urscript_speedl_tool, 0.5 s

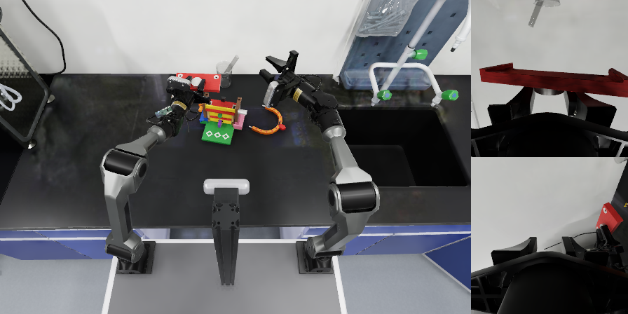R 105 611 665, -65 3 76, -22 95 -22, 36. L -130 779 766, 33 5 94, -94 3 33, 40. Camera 1038, 2 87 50, 100 -2 0

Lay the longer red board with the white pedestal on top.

speedl(in_tool([0.000, 0.000, 0.000, 0.00, 0.00, 0.00]), a=5) # right
rq_move(146) # right
speedl(in_tool([0.037, -0.097, -0.028, 0.13, 0.07, 0.01]), a=5) # left
rq_move(255) # left
